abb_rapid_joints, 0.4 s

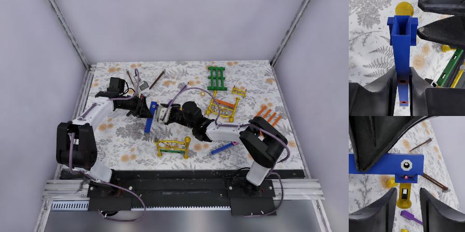R joints 49 99 51 38 -11 -44, 323 85 170, 49 86 -17, 70 -27 66, 29. L joints -8 91 63 -34 53 16, 307 138 141, 18 -83 -54, -68 -49 54, 13. Camera -180 10 949, 51 2 -86, 0 -100 -2
T_ROB_R: MoveAbsJ [49.0,99.3,50.8,38.1,-10.8,-44.2], vmax, fine, tool0;
T_ROB_R: g_MoveTo 28.7;
T_ROB_L: MoveAbsJ [-8.2,90.8,63.1,-34.3,52.6,16.4], vmax, fine, tool0;
T_ROB_L: g_MoveTo 13.0;

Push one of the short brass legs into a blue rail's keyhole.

T_ROB_R: MoveAbsJ [48.5,97.9,48.0,38.6,-9.7,-44.3], vmax, fine, tool0;
T_ROB_R: g_MoveTo 29.5;
T_ROB_L: MoveAbsJ [-7.9,91.2,63.4,-34.6,52.4,16.7], vmax, fine, tool0;
T_ROB_L: g_MoveTo 0.0;
